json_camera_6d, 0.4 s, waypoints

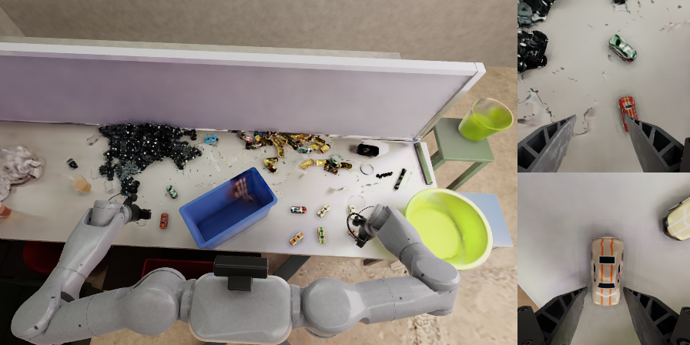R 436 278 1214, -1 44 90, 60 -71 36, 38. L -472 164 1155, 7 7 99, 98 16 -8, 52. Camera 1224, 1 -44 -90
{"right": {"position": [0.436, 0.278, 1.214], "rotation": [-0.800, -0.542, 0.258, 0.600, -0.714, 0.361], "gripper": 0.038}, "left": {"position": [-0.472, 0.164, 1.155], "rotation": [0.167, -0.984, 0.062, 0.983, 0.162, -0.083], "gripper": 0.052}}

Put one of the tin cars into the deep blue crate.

{"right": {"position": [0.436, 0.274, 1.206], "rotation": [-0.801, -0.540, 0.258, 0.599, -0.714, 0.362], "gripper": 0.000}, "left": {"position": [-0.420, 0.201, 1.193], "rotation": [-0.006, -0.912, 0.411, 1.000, -0.003, 0.007], "gripper": 0.050}}
